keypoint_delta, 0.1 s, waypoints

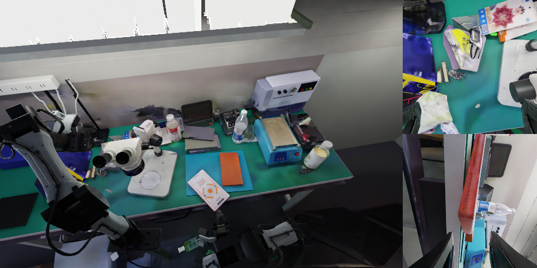R 62 842 212, -8 12 99, -13 -99 11, 37. L -471 546 389, -4 87 49, 100 2 4, 98. Camera 862, -2 78 62, 100 2 0

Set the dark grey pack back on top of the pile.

R499483499500506499499498501 L500500500505500500496500500
